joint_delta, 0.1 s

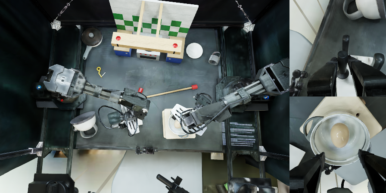R joints 26 0 3 0 85 157, -168 -139 212, -1 1 -100, -64 -77 0, 53. L joints -15 22 -8 -29 105 145, -185 147 161, -33 57 -75, 92 37 -12, 14. Camera -200 22 1029, 18 1 -98, 2 -100 -1

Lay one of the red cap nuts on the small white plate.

R501500500500500500501 L492462517492515480486
